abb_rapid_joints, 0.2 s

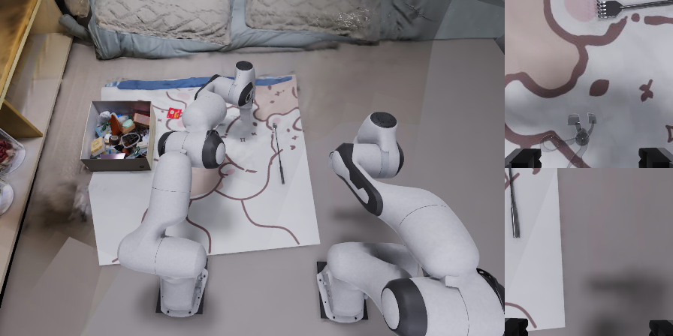R joints 1 -39 0 -159 -1 119 45, 322 -302 310, -2 -2 -100, 3 -100 2, 78. L joints -7 60 -14 -61 13 122 114, 750 93 99, 2 -2 -100, -100 0 -2, 62. Camera -174 48 1219, 47 0 -88, 3 -100 1
T_ROB_R: MoveAbsJ [0.6,-39.4,0.4,-159.4,-1.0,118.9,44.9], vmax, fine, tool0;
T_ROB_R: g_MoveTo 78.0;
T_ROB_L: MoveAbsJ [-7.4,60.4,-13.9,-61.3,13.2,121.9,113.9], vmax, fine, tool0;
T_ROB_L: g_MoveTo 61.9;

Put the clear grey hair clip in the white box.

T_ROB_L: MoveAbsJ [-8.8,63.7,-13.2,-55.9,13.6,120.2,112.6], vmax, fine, tool0;
T_ROB_L: g_MoveTo 61.5;
